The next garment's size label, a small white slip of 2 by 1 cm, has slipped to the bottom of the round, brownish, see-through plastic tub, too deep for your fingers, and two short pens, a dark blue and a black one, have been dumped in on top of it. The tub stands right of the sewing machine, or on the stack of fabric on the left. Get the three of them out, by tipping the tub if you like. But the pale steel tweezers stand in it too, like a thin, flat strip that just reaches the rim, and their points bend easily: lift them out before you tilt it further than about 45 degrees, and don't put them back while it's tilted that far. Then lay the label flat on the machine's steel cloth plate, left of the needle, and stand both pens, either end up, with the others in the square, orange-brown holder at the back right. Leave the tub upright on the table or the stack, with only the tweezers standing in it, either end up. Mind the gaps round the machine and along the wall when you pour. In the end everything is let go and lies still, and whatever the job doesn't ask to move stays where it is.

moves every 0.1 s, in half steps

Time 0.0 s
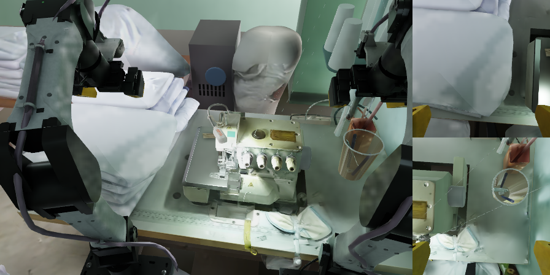C543 R578594372508589545599497488094 L442592392509589544599496488094

R506510502500508498460
R510518504502518498460
R520530505504532496460
R526532503506544492473
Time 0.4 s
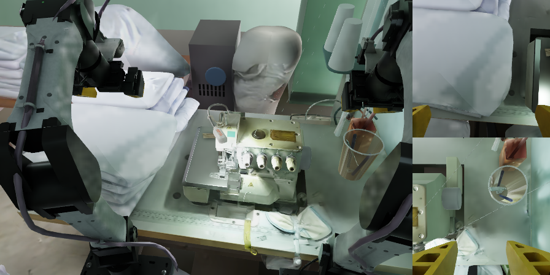C543 R581599373513589544598496480037 L442592392509589544599496488094

R528534503506552490485
R530534503506556490500
R534536503508558490500
R536534500510558490500
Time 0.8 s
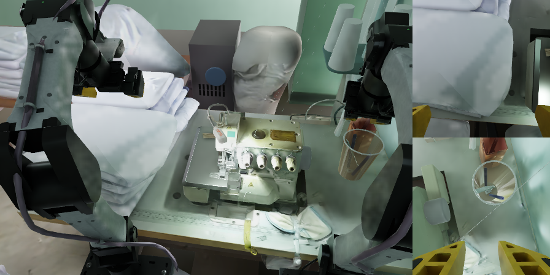C543 R584607375527588539590492456029 L442592392509589544599496488094

R536532500513558487500
R536532502515558487500
R536532500515558487500
R536530500517558485500
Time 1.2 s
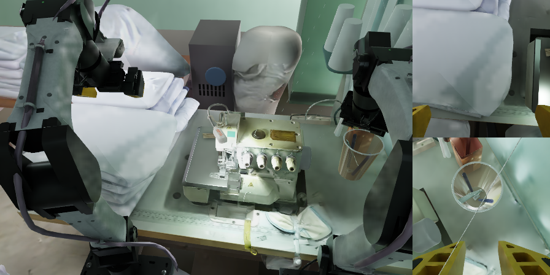C543 R589615376541584535575491434029 L442592392509589544599496488094

R536530502519558485500
R536534504521556483500
R528522501515542487500
R526522499511538487500
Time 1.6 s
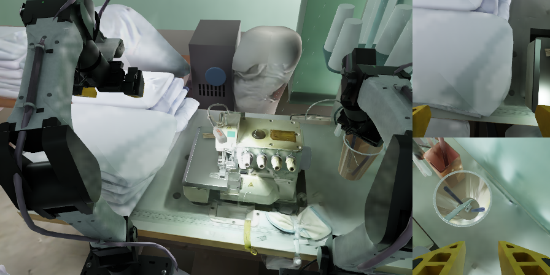C543 R593621377552580531559493419029 L442592392509589544599496488094

R526516503515536487500
R524520505515534487500
R518514501510524490500
R514508501508522490500
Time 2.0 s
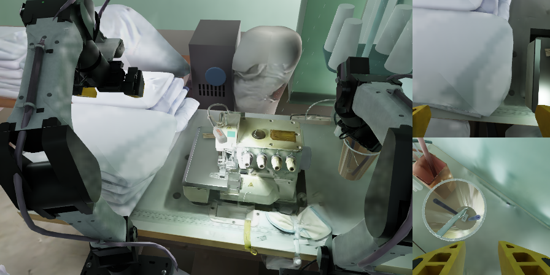C543 R596625378560576527545496411029 L442592392509589544599496488094

R514506503510520490500
R514510505510520492500
R514512503508520492500
R512510503508520492500
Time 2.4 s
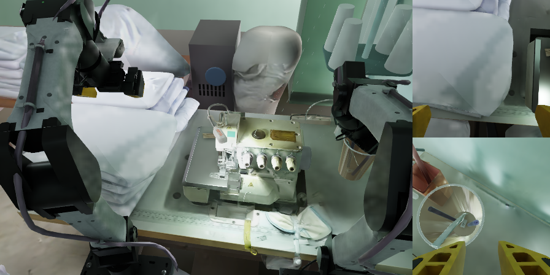C543 R597627378564573524537498407029 L442592392509589544599496488094

R512508503510518490500
R510504504508514492500
R506498502504510492500
R504496502504506494500
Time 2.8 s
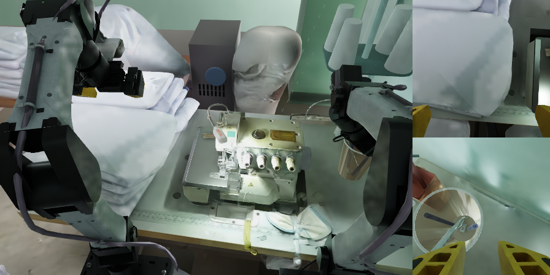C543 R598629378566572522532499405029 L442592392509589544599496488094

R504494502504504494500
R504494502502504494500
R504494502502502494500
R502494502
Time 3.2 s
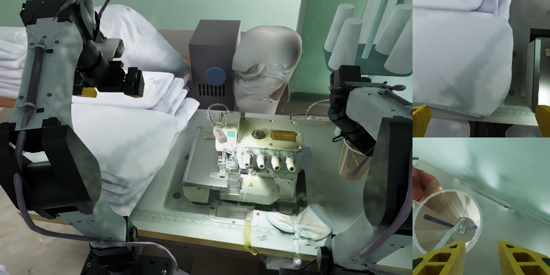C543 R599629378568570522531499405029 L442592392509589544599496488094

R502496502
hold
hold
hold
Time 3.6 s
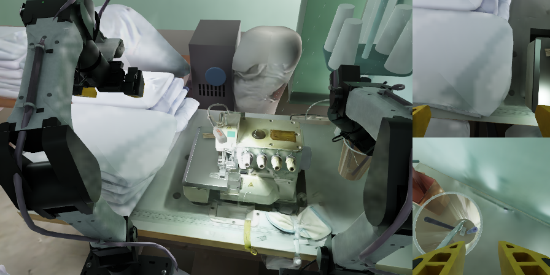C543 R599628378569570522531499405029 L442592392509589544599496488094

hold
R518516509
R535530516
R530532509
R528542499490498504500
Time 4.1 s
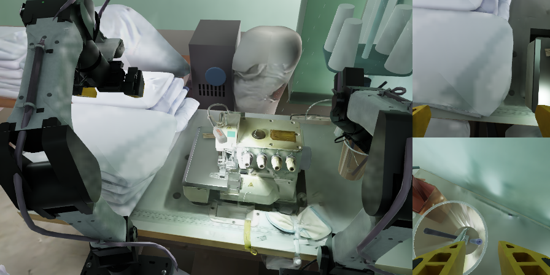C543 R603631381570568523529501404029 L442592392509589544599496488094

R522540503494496504500
R522544503494496504500
R516542501492496504500
R514536501494496504500
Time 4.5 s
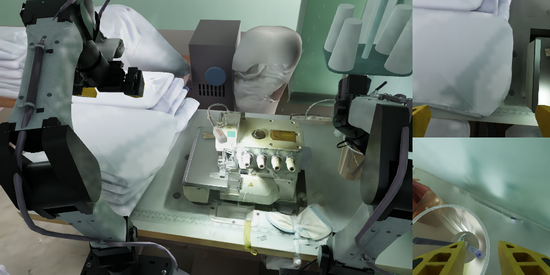C543 R606636383570568522529501404029 L442592392509589544599496488094

R512530501496496504500
R512526499496496506500
R512524497494496506500
R512524499494496506500
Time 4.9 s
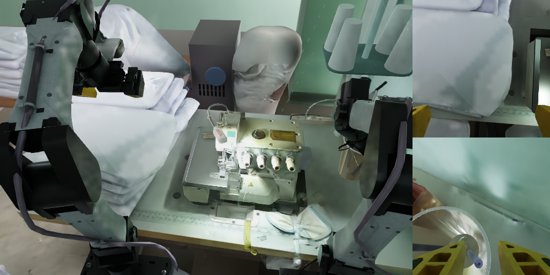C543 R608639383570568522530501404029 L442592392509589544599496488094

R510524502496496504500
R506522500496496504500
R504516496496498504500
R504512496496498504500
